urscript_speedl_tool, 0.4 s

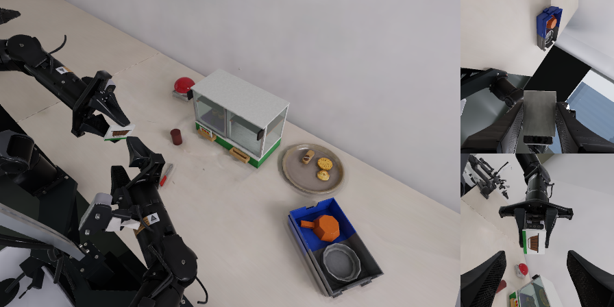R -194 371 287, -49 -12 86, 57 -80 21, 74. L -229 372 363, 75 47 -46, 60 -78 19, 39. Camera 698, 0 78 63, 100 0 0

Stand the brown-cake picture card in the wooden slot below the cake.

speedl(in_tool([0.000, 0.000, 0.000, 0.00, 0.00, 0.00]), a=5) # right
rq_move(63) # right
speedl(in_tool([0.000, 0.000, 0.000, 0.00, 0.01, 0.00]), a=5) # left
rq_move(169) # left
